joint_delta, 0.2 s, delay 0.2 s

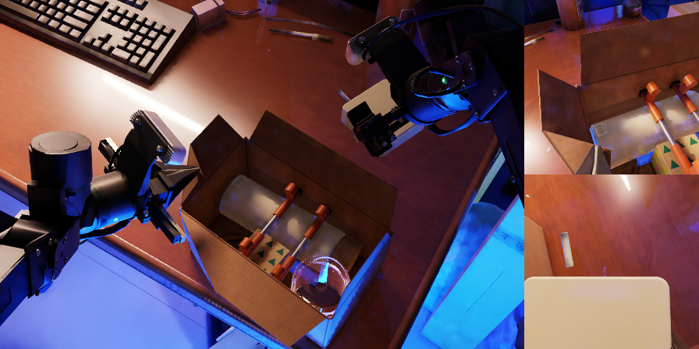R joints 17 125 139 -74 -10 -18, 485 -125 208, 38 32 -87, 62 -78 -2, 78. L joints -11 90 58 2 36 20, 417 118 174, 57 -71 -42, -78 -62 -1, 0. Camera -5 6 874, 52 3 -86, 2 -100 -2

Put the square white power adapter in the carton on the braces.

R565449477482529553459 L495512497514490490500
